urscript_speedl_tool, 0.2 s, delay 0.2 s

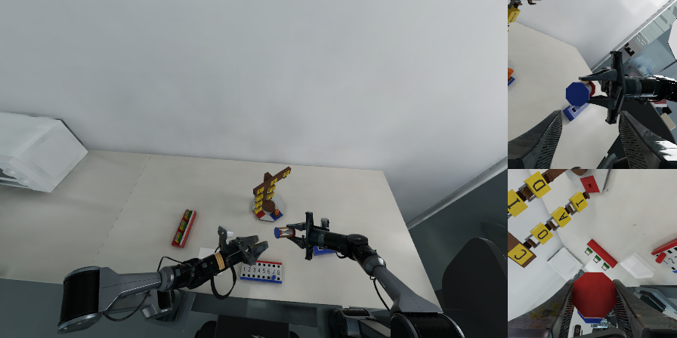R 154 723 290, -78 48 40, 2 66 -75, 37. L 34 677 234, 87 17 47, 44 -70 -56, 60. Camera 917, 2 78 63, 100 -2 0

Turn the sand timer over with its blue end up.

speedl(in_tool([-0.004, -0.001, 0.001, 0.01, 0.01, 0.00]), a=5) # right
rq_move(186) # right
speedl(in_tool([-0.001, 0.004, 0.000, 0.00, 0.00, 0.00]), a=5) # left
rq_move(97) # left
